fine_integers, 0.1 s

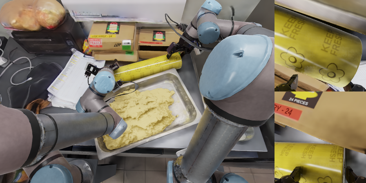R 633 -171 90, -11 33 -94, 30 -89 -35, 87. L 534 212 93, 67 22 -71, -53 81 -25, 86. Camera 81 2 769, 43 4 -90, 4 -100 -3
63313,-17138,9037,-27524,-4538,824,8686,53434,21239,9295,-7869,22256,-157,8627

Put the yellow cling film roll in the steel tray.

63116,-16646,8917,-27531,-4574,849,8739,53543,20945,9112,-7858,22276,-123,8588
